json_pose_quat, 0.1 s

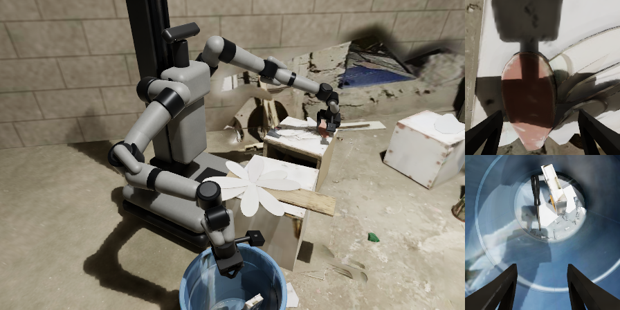R 481 -432 337, 9 8 -99, 75 -66 1, 44. L 516 512 354, -24 22 -95, -93 -34 15, 68. Base. Camera 722 -850 1064, -40 72 -56, 88 48 0
{"right": {"position": [0.481, -0.432, 0.337], "rotation": [0.020, -0.908, -0.414, -0.056], "gripper": 0.044}, "left": {"position": [0.516, 0.512, 0.354], "rotation": [0.022, -0.803, 0.572, 0.163], "gripper": 0.068}, "base": [0.000, 0.000, 0.000]}

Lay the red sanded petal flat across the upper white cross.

{"right": {"gripper": 0.045}, "left": {"position": [0.525, 0.506, 0.356], "rotation": [0.024, -0.805, 0.572, 0.154]}}
